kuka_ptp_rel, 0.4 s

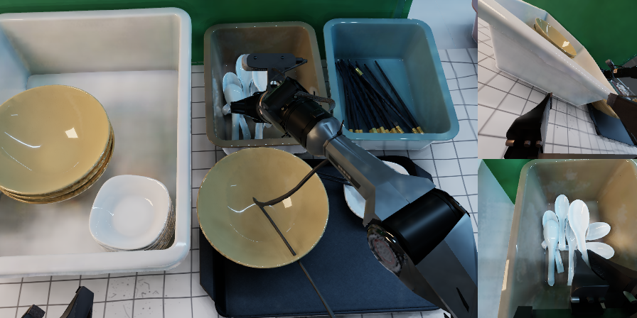R joints 26 133 -113 -21 42 42, 541 -60 72, 60 4 -80, 0 -100 -5, 14. L joints -4 0 1 -15 22 -22, 172 264 127, 93 -16 -33, 6 -82 56, 100. Camera 13 20 790, 50 -3 -87, -5 -100 0

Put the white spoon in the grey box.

R: PTP_REL {A1 0.03, A2 -0.23, A3 0.21, A4 -0.02, A5 0.03, A6 0.06}
R: GRIP(0.0)
